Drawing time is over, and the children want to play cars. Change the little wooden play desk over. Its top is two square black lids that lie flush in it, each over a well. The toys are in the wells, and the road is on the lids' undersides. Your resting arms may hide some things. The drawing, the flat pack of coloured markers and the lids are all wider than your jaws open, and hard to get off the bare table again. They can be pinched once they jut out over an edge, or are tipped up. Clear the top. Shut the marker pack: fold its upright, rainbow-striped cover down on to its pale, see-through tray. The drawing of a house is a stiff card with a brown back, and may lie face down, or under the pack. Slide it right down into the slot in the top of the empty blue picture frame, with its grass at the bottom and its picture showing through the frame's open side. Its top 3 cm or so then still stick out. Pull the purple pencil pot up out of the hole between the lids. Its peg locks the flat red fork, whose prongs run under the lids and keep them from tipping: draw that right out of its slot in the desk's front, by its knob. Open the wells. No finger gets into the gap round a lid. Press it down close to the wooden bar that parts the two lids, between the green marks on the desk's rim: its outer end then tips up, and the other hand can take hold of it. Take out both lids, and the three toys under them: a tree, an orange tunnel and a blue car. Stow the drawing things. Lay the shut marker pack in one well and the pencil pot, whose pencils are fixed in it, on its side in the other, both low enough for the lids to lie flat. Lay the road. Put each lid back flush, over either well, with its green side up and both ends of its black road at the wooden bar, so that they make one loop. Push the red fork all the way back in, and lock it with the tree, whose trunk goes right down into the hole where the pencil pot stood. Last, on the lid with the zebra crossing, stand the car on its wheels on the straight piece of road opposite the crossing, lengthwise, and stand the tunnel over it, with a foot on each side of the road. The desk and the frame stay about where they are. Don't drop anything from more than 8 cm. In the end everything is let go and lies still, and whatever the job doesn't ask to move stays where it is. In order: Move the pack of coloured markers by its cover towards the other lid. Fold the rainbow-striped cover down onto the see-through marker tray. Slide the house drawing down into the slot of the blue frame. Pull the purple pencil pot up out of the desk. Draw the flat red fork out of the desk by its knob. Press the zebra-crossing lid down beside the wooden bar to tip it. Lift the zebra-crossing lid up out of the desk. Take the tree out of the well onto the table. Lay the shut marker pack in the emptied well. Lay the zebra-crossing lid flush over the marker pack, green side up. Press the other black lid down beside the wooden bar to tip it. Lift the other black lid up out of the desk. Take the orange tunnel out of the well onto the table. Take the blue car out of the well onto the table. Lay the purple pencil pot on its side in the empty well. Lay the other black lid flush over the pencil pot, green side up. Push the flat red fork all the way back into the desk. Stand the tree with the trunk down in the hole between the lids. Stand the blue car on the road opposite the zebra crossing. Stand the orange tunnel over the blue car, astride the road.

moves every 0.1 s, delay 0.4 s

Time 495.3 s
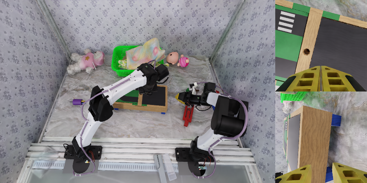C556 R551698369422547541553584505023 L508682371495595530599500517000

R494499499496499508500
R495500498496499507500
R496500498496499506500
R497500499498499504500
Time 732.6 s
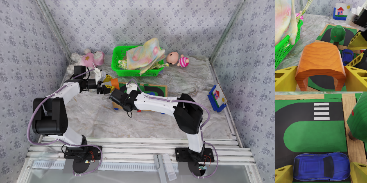C556 R483695367509573568600497491066 L459672377592532523525498403055

hold
hold
hold
hold
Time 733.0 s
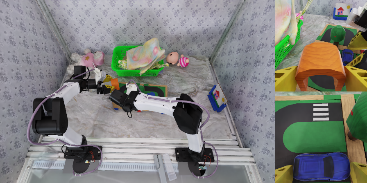C556 R483695367510572569599496490066 L459672377592532523525498403055

hold
R499499500499500500519
R499499500499500500519
R499499500500500501517
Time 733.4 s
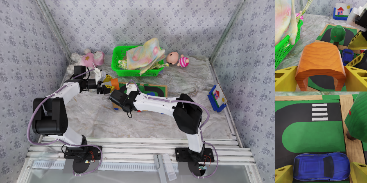C556 R484695367511572569599495489066 L459672377592532523525498403055

hold
hold
hold
hold
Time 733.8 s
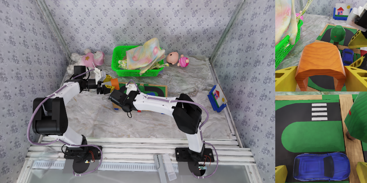C556 R484695367511572568599494489083 L459672377592532523525498403055

hold
R500498498
R500496496
R500489490
R500482485
R500468480
R501453477
R513445474 L503500499500501500490
R528445470501501502500 L505501498500502500490
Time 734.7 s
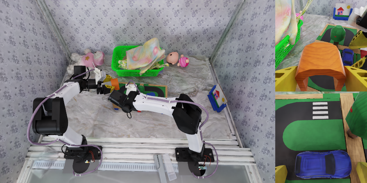C556 R483695365511572568599495489083 L459672377592532523525498403055

R550457467 L523502490500509500490
R565471465 L541503483500516500490
R574489466498502497500 L560504472501524500490
R573495470498502497500 L566505464501527500490
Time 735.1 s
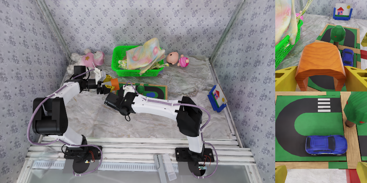C556 R482687357509573567600496491083 L459672377592532523525498403055

R569496490496502499500 L552510467500522500490
R567496505493501500500 L536515473500516500490
R566494520491498502500 L518516484499509500490
R563494526491494503500 L508515491500505500490
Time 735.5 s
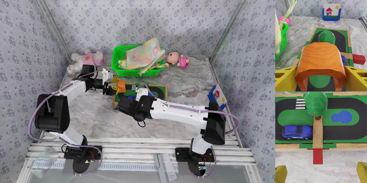C556 R499678346509574567600497491083 L471673372594532508509499400055

R556492522494488504500 L504510494
R548490520498483505500 L503507494
R543487515504480504500 L503505493
R540483513509478503500 L503505493
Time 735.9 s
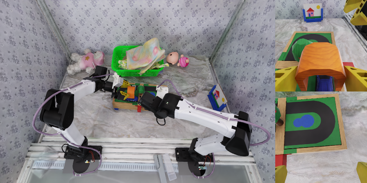C556 R523676348513577562599497483083 L482677366594532492493498400055

R537478509515476500500 L503505493
R535475508519476497500 L503505493
R523476507519477495500 L502505493
R511477507518478494500 L501505494
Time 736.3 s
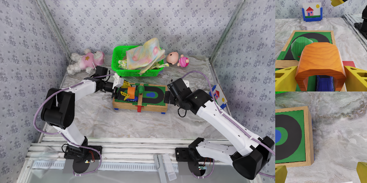C556 R546674354510579560599500484083 L482678366594532492492498400055

R496482508514480496500 L500503497
R490486508511484498500 L500502499
R488488508509488500500
R490488508508491501500
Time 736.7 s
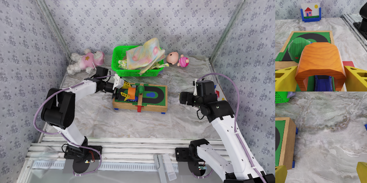C556 R564669353507571570600497492083 L483678365594532491491499400055

R491488508508493502500
R492488508508494502500
R493489507507495502500
R495492505506497502500
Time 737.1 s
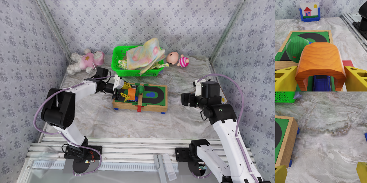C556 R564668353502569573600493503083 L483679365594532490490499400055

R498495503504498501500
R499498502
hold
hold
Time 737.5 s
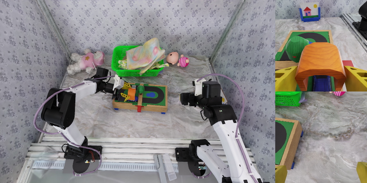C556 R562666354498565576600494507083 L483679365594532490490499400055

hold
hold
L500502500
L500504499
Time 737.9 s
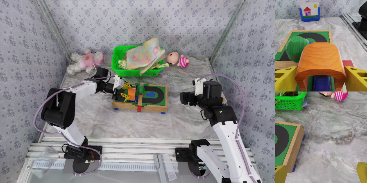C556 R561665355497562578599495509083 L483679365594532490490499400055

L500509500
L501512500
L501509501
L501508502
L500506503
L500507502
